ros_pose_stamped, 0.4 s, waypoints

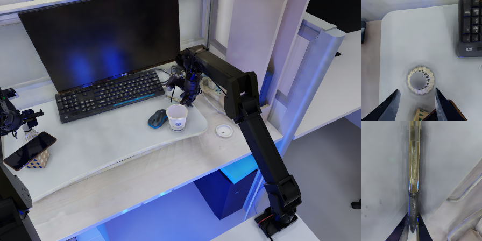R 517 -269 13, 12 3 -99, 58 -81 4, 10. L 587 319 102, 61 -4 -79, -4 -100 1, 45. Camera -135 106 688, 62 -32 -72, -46 -89 0
right_pose: {position: {x: 0.5167, y: -0.2691, z: 0.0127}, orientation: {x: 0.950, y: 0.305, z: 0.065, w: 0.003}}
right_gripper: {position: 0.0103}
left_pose: {position: {x: 0.5875, y: 0.3194, z: 0.1024}, orientation: {x: 0.947, y: -0.018, z: 0.321, w: 0.013}}
left_gripper: {position: 0.0455}

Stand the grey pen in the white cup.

right_pose: {position: {x: 0.5192, y: -0.2706, z: 0.0085}, orientation: {x: 0.949, y: 0.309, z: 0.068, w: 0.011}}
right_gripper: {position: 0.0000}
left_pose: {position: {x: 0.5218, y: 0.3254, z: 0.1494}, orientation: {x: 0.923, y: -0.016, z: 0.385, w: 0.011}}
left_gripper: {position: 0.0456}
